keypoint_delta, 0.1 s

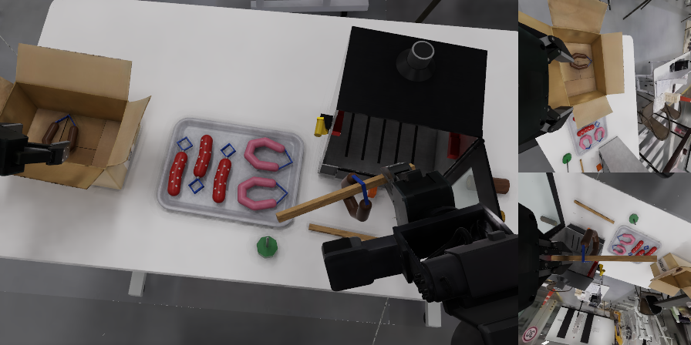R 177 605 235, -9 70 71, -25 -71 66, 10. L -342 719 343, 33 80 51, 91 -12 -39, 88. Camera 894, 0 93 37, 100 0 0

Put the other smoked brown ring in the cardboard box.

R500500500498493507503507493 L516504478519480502517490516
